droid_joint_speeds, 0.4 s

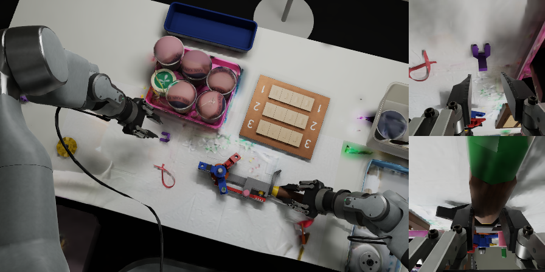R joints -25 44 -65 69 -153 -13 27, 335 -112 17, 4 71 -71, -100 5 0, 28. L joints -21 -65 142 -70 110 29 -15, 404 235 66, 1 -49 -87, 100 0 1, 31. Camera 142 42 1317, 22 6 -97, 26 -97 0

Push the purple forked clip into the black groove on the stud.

[0.00, 0.00, 0.00, 0.00, 0.00, 0.00, 0.00, 1.00, 0.17, 0.04, -0.22, 0.13, 0.07, -0.09, -0.04, 0.68]
